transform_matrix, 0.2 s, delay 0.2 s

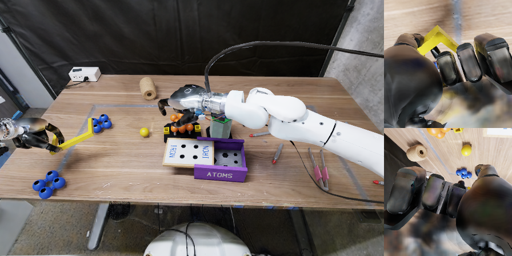R 498 104 174, 18 43 -88, -66 -61 -43, 30, tips -22 -141 240, -21 -183 242, -3 -138 146, 20 -138 142, 36 -148 131. L 430 459 112, -5 -39 -92, 87 44 -24, 16, tips -27 154 226, -28 178 227, -6 148 137, 11 154 131, 27 162 117. Camera 30 23 631, 68 1 -73, 1 -100 -1
right matrix: 0.727 -0.663 0.177 0.498 -0.662 -0.610 0.435 0.104 -0.181 -0.433 -0.883 0.174; gripper: 0.030; thumb: -0.022 -0.141 0.240; index: -0.021 -0.183 0.242; middle: -0.003 -0.138 0.146; ring: 0.020 -0.138 0.142; little: 0.036 -0.148 0.131
left matrix: -0.495 0.868 -0.052 0.430 0.808 0.437 -0.394 0.459 -0.319 -0.237 -0.918 0.112; gripper: 0.016; thumb: -0.027 0.154 0.226; index: -0.028 0.178 0.227; middle: -0.006 0.148 0.137; ring: 0.011 0.154 0.131; little: 0.027 0.162 0.117

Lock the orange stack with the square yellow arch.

right matrix: 0.771 -0.576 0.273 0.462 -0.626 -0.603 0.494 0.123 -0.120 -0.552 -0.825 0.177; gripper: 0.029
left matrix: -0.502 0.860 -0.093 0.421 0.784 0.407 -0.469 0.405 -0.365 -0.309 -0.878 0.120; gripper: 0.000; ring: 0.011 0.154 0.130
